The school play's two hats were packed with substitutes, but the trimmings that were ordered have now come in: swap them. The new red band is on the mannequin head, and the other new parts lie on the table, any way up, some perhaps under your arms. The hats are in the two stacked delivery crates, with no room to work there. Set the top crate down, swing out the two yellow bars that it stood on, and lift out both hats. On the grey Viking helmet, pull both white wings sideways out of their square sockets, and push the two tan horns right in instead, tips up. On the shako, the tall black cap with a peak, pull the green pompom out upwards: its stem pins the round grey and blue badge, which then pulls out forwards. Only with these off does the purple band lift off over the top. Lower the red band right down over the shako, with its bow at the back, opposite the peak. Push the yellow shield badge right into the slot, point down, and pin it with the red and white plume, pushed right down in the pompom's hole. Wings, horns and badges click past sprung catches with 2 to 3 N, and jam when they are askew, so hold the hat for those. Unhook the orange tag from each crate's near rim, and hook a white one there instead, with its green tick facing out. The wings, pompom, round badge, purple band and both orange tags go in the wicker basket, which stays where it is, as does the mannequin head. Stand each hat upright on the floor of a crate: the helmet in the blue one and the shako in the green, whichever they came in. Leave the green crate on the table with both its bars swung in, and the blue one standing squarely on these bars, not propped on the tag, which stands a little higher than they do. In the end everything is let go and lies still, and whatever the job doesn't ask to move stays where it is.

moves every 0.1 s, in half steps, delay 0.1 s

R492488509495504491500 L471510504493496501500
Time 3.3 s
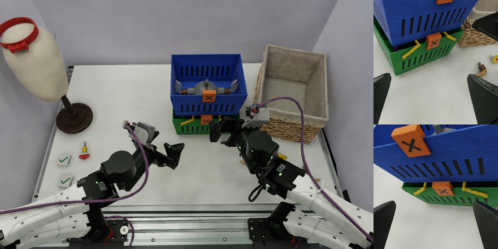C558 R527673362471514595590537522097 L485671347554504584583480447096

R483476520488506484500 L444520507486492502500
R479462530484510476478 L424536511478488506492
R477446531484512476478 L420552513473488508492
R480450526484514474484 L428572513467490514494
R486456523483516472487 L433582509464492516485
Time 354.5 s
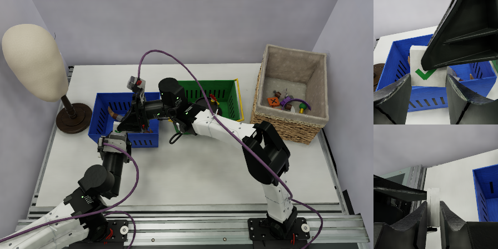C558 R443672357401509488492540591014 L444677354503491600598519499042

R501498501501500501487
R501498501501500501487
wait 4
L500498500501500499522
L499498499501500499522
L500500500501500499521
hold
hold
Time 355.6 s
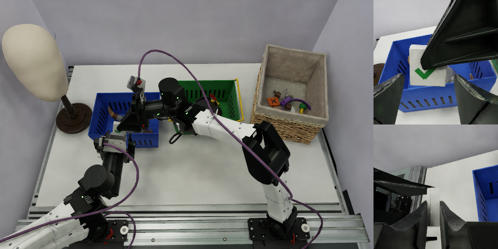C558 R443672357401508488492539592014 L444677354503491600598519499062

hold
hold
L499500474
L497502449
L494504433
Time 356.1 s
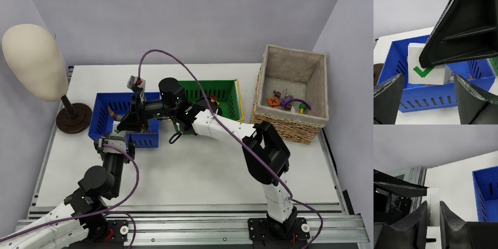C558 R443671357401508488492539592014 L445677353505490599598518497062

L482510432497494505500
R498512507506502495490 L475514460494488508500
R495522512513502488490 L474522483492484515500
R490534519524502481490 L475516499494484514500
R486544526530502476490 L479512503495488512500
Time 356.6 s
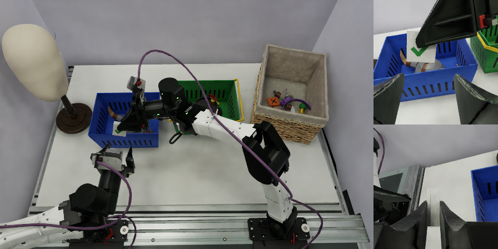C558 R443672357401510488492536593014 L446676343507489599599513494062

R481550530536502471490 L489510502497494511500
R482560527537502467490 L491510502497496511500
R483566523534502466490 L493508501498498510500
R486566515530500468490 L496506501498498507500
R491558511526500472490
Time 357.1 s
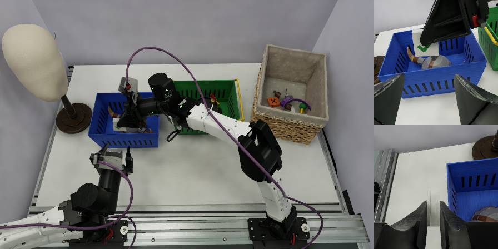C558 R440679364403525495499517599014 L444678343504491599598517498062

R494550508520498477490
R497538503515498484490
R496530498511498488490
R495526497509498492490
R492526494506498492490
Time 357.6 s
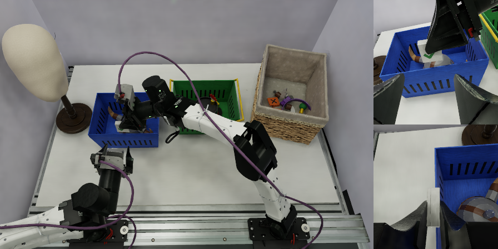C558 R440686366406535499501506600014 L444678343504491600598519498062

R492530494506496492490
R492530494503496492490
R492526491502496493490
R493518490500496494490
R495512488
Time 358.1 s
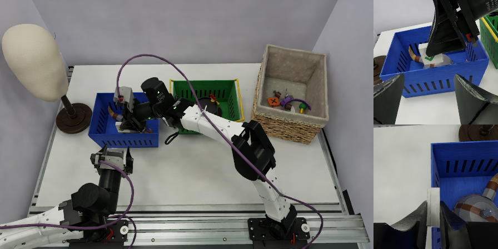C558 R439689367407537500501503600014 L444678343504491600598519498062

R494510487
R494508487
R495508488
R496506493
hold
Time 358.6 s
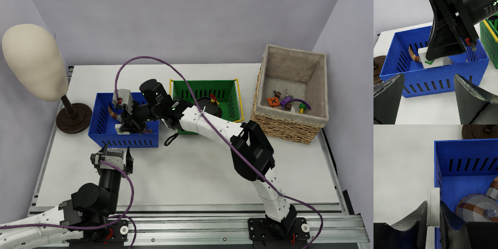C558 R439690366408538499500503600014 L444678343504491600598519498062

R500492503
R500490503
R500492503
hold
hold
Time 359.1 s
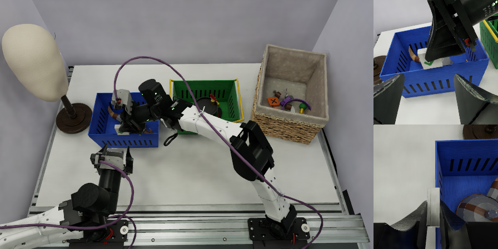C558 R438690366408539498499503600014 L444678343504491600598519498062

hold
R497502500503500497490
R492506500504500496490
R492516500504500496490
R493528498
R496532498
R499532501
R498530504
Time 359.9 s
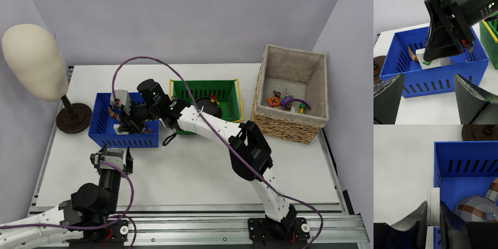C558 R437691366408539499499501600014 L444678343504491600598519498062

R498530504
R500532503
R500532503
R500534503
R500536503
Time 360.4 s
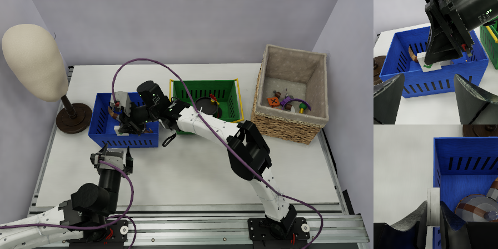C558 R437693366408540498499501600014 L444678343504491600598519498062

R500536503
R500538503
R500538503
R501534501
R501528501
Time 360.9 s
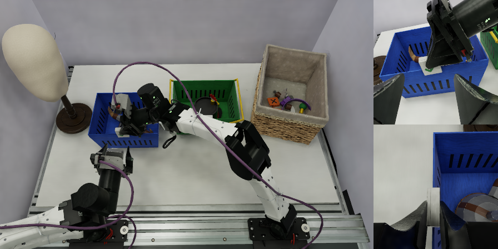C558 R437696366408540498499501600014 L444678343504491600598519498062

R501526501
R500522503
R500520503
R501522501
R501520501
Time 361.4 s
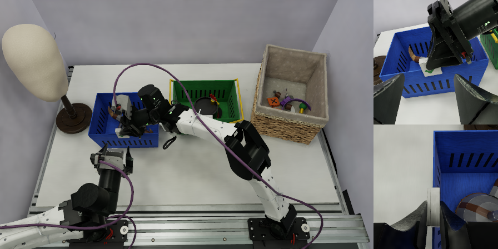C558 R437697366408540498499501600014 L444678343504491600598519498062

R501514501
R500504503
hold
hold
R501502501501502499520
R501502501501502499520
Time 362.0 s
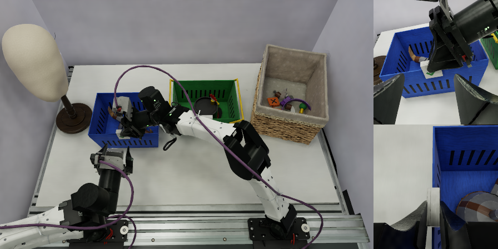C558 R437699366408540499499501600014 L444678343504491600598519498062

R501502501501502499518
hold
R499498496
R499498496
R499498496
R499472496
R499446496
R503398495500498503500
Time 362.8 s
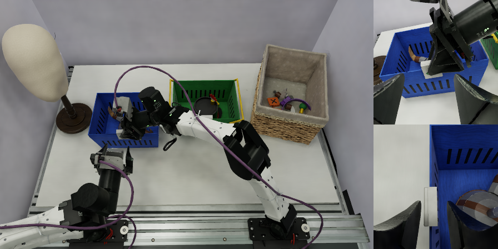C558 R438700367409541500500500600033 L444678343504491600598519498062

R506352495503500506500
R546350507498514507500
R590362519493528507500
R617404529486538502508
R622428541483542502508
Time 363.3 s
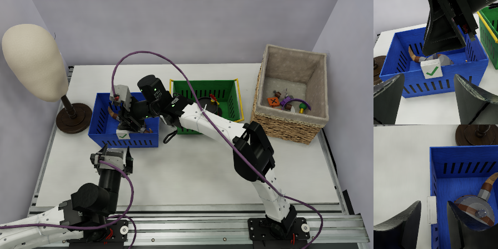C558 R441684367408539504504500600033 L444678343504491600598519498062

R605452548483542502507
R595476543480540502512
R591484542480540502511
R585476534484536503508
R587460540488538508511
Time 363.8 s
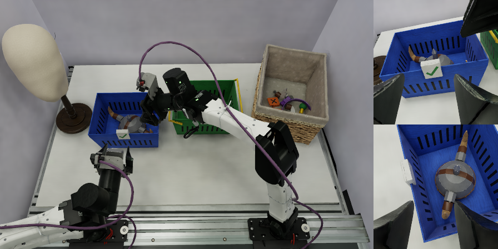C558 R460684376413545521528510596051 L444678343504491600598519498062

R588450542491538508511
R588452542491538508508
R590456543491540508512
R591466539487540506511
R590470535487538506508
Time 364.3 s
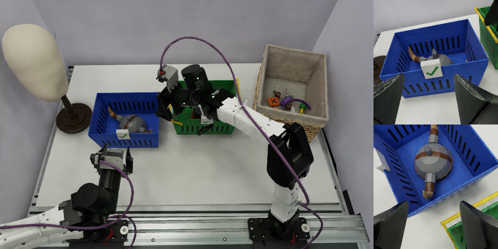C558 R475684384420548536548516587068 L444678343504491600598519498062

R591470536487538506510
R594472533486540505509
R592474531487538504507
R595478531486540502508
R597480531483540502507
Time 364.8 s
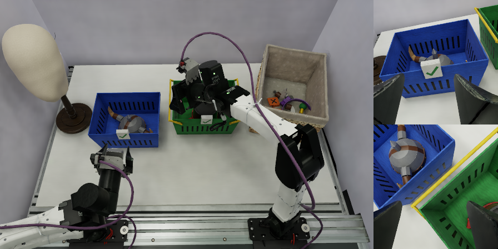C558 R490685393429551548565521573082 L444678343504491600598519498062

R595482528483538502506
R598480525483538502500
R598476525486540502500
R594468524487538504500
R595464525488540505500
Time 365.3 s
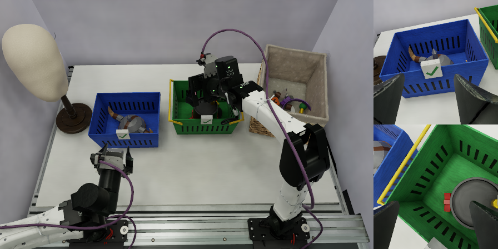C558 R507688400442557557579526555088 L444678343504491600598519498062

R596462527488540505500
R592456528491538505500
R592452531493540504500
R592454533493540504500
R587462532491538502500
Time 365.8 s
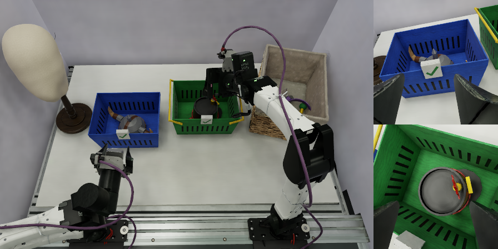C558 R524688407455562564589528535088 L444678343504491600598519498062

R586474533489538502500
R578488530487536504500
R569500526486532502500
R560506519486528502500
R543496512489522502500
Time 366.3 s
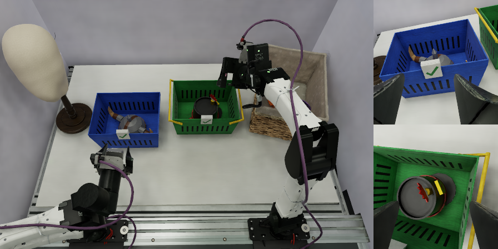C558 R538686413468565569594530516088 L444678343504491600598519498062

R533494513493518504500
R528492513494516503500
R525496513496516504500
R525498513496516501500
R525496513497516503500
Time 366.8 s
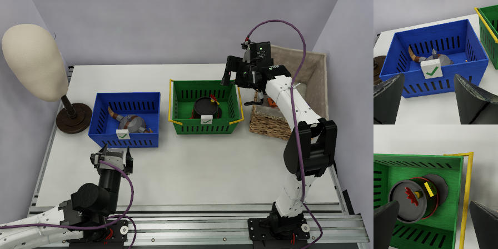C558 R542688415473568568595530508088 L444678343504491600598519498062

R525494513497514503500
R526494514497514503500
R523490514497514503500
R518486508500512503500
R515484505500510503500
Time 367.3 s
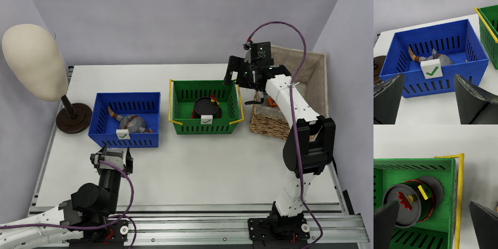C558 R544690417476570568596529504088 L444678343504491600598519498062

R513482502500508503500
R513482502500508503500
R511482503500508503500
R510482502500506503500
R506486500
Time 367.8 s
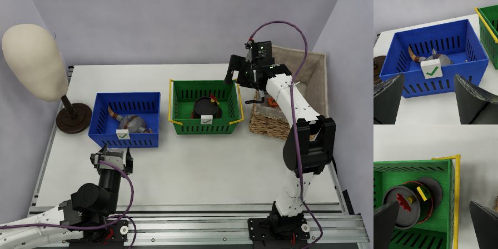C558 R545689418477570568595530502088 L444678343504491600598519498062

R504494499
hold
hold
hold
hold
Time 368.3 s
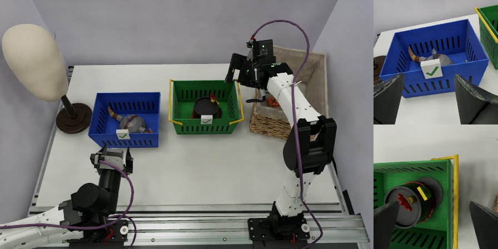C558 R546689418478570568595531500088 L444678343504491600598519498062

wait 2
R495512510
R493528517503498500500
R490540522
R489550523
R488558519
R488560516
R486552515
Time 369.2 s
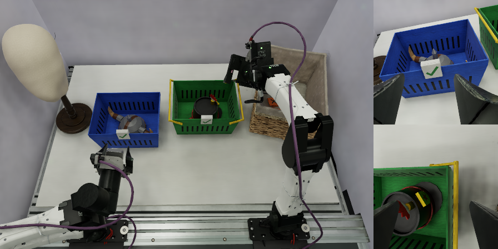C558 R545692420478569569595531500088 L444678343504491600598519498062

R486546515
R487538509
R486532505
R486528502500498500460
R487526501500498500460
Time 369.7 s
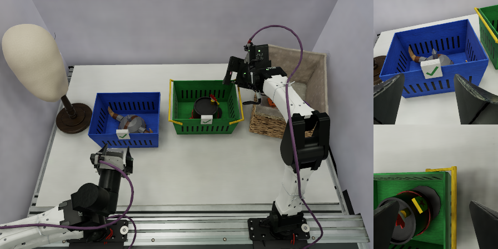C558 R545696422478569569595531500083 L444678343504491600598519498062

R486528499497498500466
R487528498497498500494
R489524497
R490522495
R491520492494496500500
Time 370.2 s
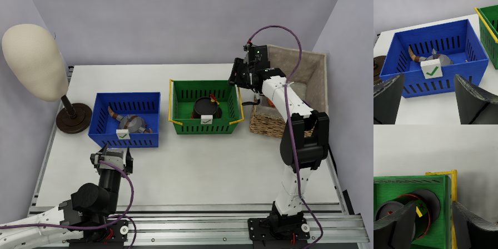C558 R545696424479567571595530500045 L444678343504491600598519498062

R491520490493496501500
R492512488492496500500
R492504488492496500500
R494496487493496501500
R495488488493496501500
R495488488493496501500
R495490488493496501500
R494488487493496501500
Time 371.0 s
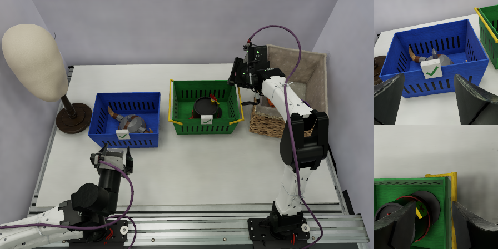C558 R545696424479567571595530500045 L444678343504491600598519498062

R494488487493496501500
R495490488493496501500
R495490488494496500500
R498490491496496501471
R503486497500500500471
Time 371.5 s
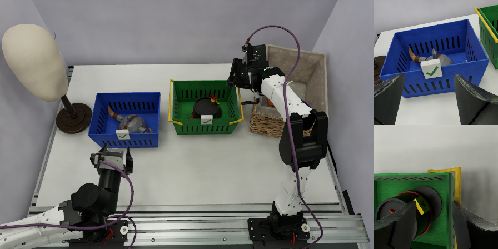C558 R543698422478570568595530500041 L444678343504491600598519498062

R508474509507502502479
R502472511510500502500
R504474513510502502500
R505478512508502500500
R505480512508502500500
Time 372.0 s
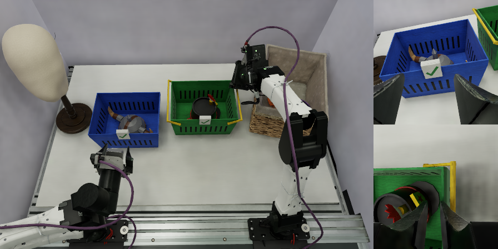C558 R543698421477572566595530500016 L444678343504491600598519498062

R497478511509502492500
R487478509508502485500
R477486507507502475500
R470502503503502468500
R472528493498502462500
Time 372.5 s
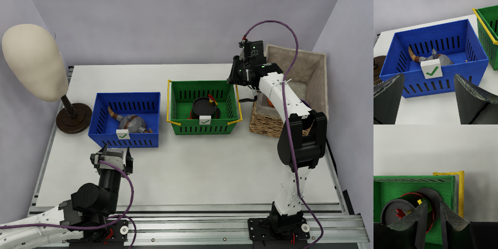C558 R540692423479568570596527502016 L444678343504491600598519498062

R482548492492504459500
R500552492491506463500
R505544493491506465507
R506536495492506467507
R503528497495504467505
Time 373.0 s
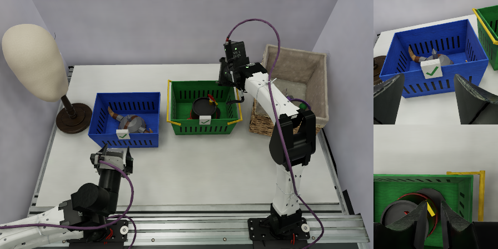C558 R533694423489570571599513503020 L444678343504491600598519498062

R503528495494504473500
R502534490493502474500
R505534490493504474500
R502532493493504471500
R497530494493502471500
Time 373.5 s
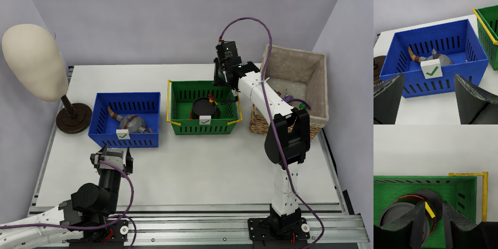C558 R531694423496570571600504502022 L444678343504491600598519498062

R502530493493502474500
R510530491493502480500
R519528491492504483500
R520526493494504484500
R517526492494504484500
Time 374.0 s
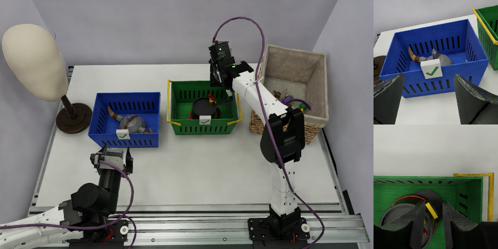C558 R528695423499570571600499502022 L444678343504491600598519498062

R517526492492502485500
R515526492494502487500
R507522493495500491500
R504512496497500494500
R500506497
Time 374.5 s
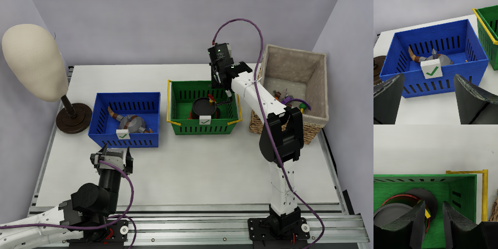C558 R531697423504571570600493501022 L444678343504491600598519498062

R499506496
R499506496
R500506497
R500506497
hold
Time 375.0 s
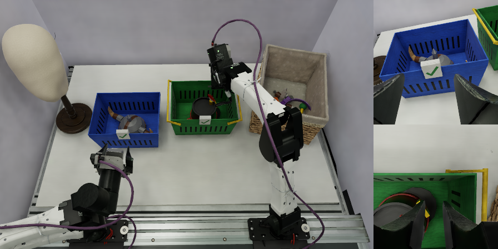C558 R531698422505572569600492501022 L444678343504491600598519498062

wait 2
R497494503
R497494503
R497472497
R499448493
R499416484
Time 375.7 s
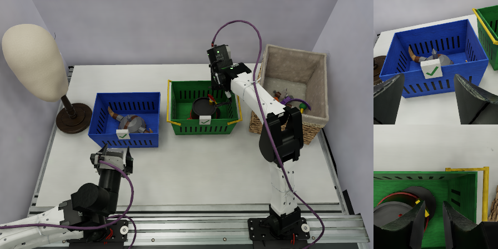C558 R531698422505573569600491502022 L444678343504491600598519498062

R498388483
R475404466501500499510
R452436449499502493510
R446476443493502490508
R440502439494504487526
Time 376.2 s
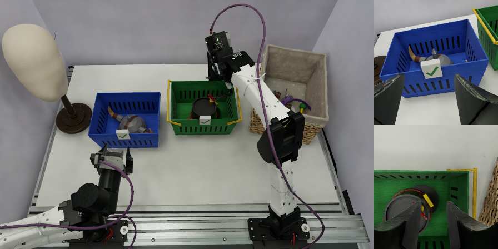C558 R526682418504570572600491503032 L444678343504491600598519498062

R443512446496508487526
R450512453499510487519
R444512453505510488525
R442508453508510488523
R444502453509510489517
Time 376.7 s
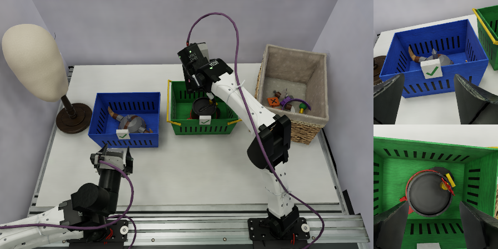C558 R511684407507570571598483507072 L444678343504491600598519498062

R446506452511510488512
R447510450509512486511
R450504453512512486509
R453498454515510489500
R463496458515510489500
